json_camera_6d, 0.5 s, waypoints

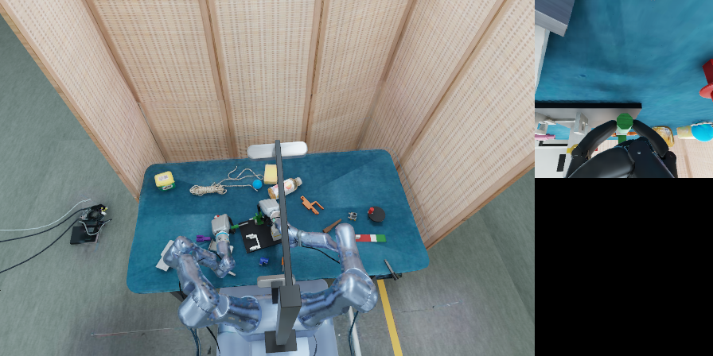R -31 185 1476, -65 57 50, -30 -80 52, 15, tips -28 101 105, -50 113 131, -52 87 95, -55 85 65, -70 83 53. L -164 238 1478, 66 17 73, -35 -79 50, 15, tips 19 102 110, 43 112 135, 38 76 82, 48 74 63, 62 70 51. Camera 1406, -1 -54 -84
{"right": {"position": [-0.031, 0.185, 1.476], "rotation": [-0.702, -0.190, -0.686, -0.296, -0.798, 0.525], "gripper": 0.015, "thumb": [-0.028, 0.101, 0.105], "index": [-0.050, 0.113, 0.131], "middle": [-0.052, 0.087, 0.095], "ring": [-0.055, 0.085, 0.065], "little": [-0.070, 0.083, 0.053]}, "left": {"position": [-0.164, 0.238, 1.478], "rotation": [-0.662, 0.585, 0.468, -0.347, -0.793, 0.501], "gripper": 0.015, "thumb": [0.019, 0.102, 0.110], "index": [0.043, 0.112, 0.135], "middle": [0.038, 0.076, 0.082], "ring": [0.048, 0.074, 0.063], "little": [0.062, 0.070, 0.051]}}

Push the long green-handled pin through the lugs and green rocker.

{"right": {"position": [-0.031, 0.185, 1.477], "rotation": [-0.705, -0.193, -0.683, -0.299, -0.792, 0.533], "gripper": 0.000, "thumb": [-0.028, 0.100, 0.107], "index": [-0.050, 0.112, 0.131], "middle": [-0.052, 0.087, 0.095], "ring": [-0.055, 0.085, 0.065], "little": [-0.070, 0.083, 0.053]}, "left": {"position": [-0.145, 0.238, 1.488], "rotation": [-0.666, 0.576, 0.474, -0.338, -0.799, 0.497], "gripper": 0.000, "thumb": [0.019, 0.102, 0.111], "index": [0.043, 0.111, 0.135], "middle": [0.038, 0.076, 0.082], "ring": [0.048, 0.074, 0.063], "little": [0.062, 0.070, 0.051]}}
